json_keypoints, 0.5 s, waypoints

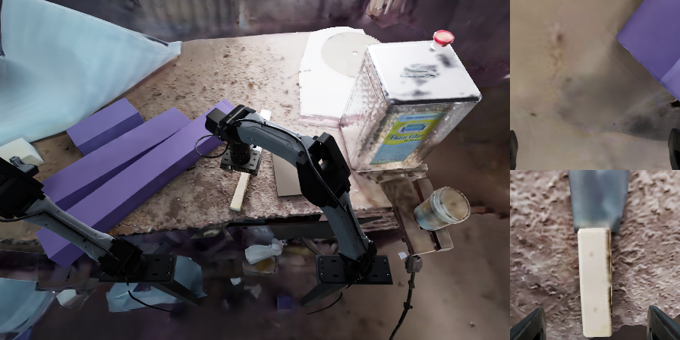R 274 14 88, -1 -1 -100, -24 -97 1, 65. L 191 694 40, -2 0 -100, -18 -98 0, 98. Camera -170 -34 885, 49 1 -87, 1 -100 -1
{"right": {"points": [275.8, 14.6, 207.7, 284.6, 55.1, 87.3, 264.3, -27.7, 88.1]}, "left": {"points": [193.6, 693.2, 159.8, 180.4, 635.6, 39.8, 201.4, 751.9, 39.8]}}

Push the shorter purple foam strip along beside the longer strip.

{"right": {"points": [275.8, 14.6, 207.7, 284.5, 54.8, 87.3, 264.4, -27.4, 88.1]}, "left": {"points": [192.9, 687.4, 166.7, 183.1, 628.2, 47.1, 201.2, 745.0, 46.3]}}
